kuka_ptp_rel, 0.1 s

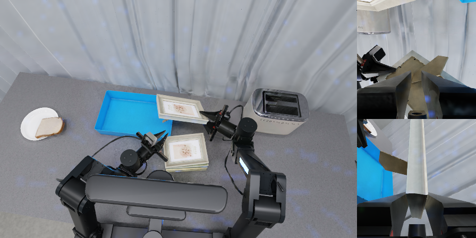R joints -3 108 56 47 -63 116, 454 -119 271, 49 87 -6, 49 -22 84, 20. L joints -26 111 30 81 12 1, 388 22 206, 79 -62 -3, 62 79 0, 14. Camera 71 -45 1000, 44 2 -90, 7 -100 2

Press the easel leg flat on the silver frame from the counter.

R: GRIP(0.0)
L: PTP_REL {A1 -0.24, A2 1.91, A3 3.64, A4 -1.65, A5 -0.13, A6 0.00}
L: GRIP(12.8)
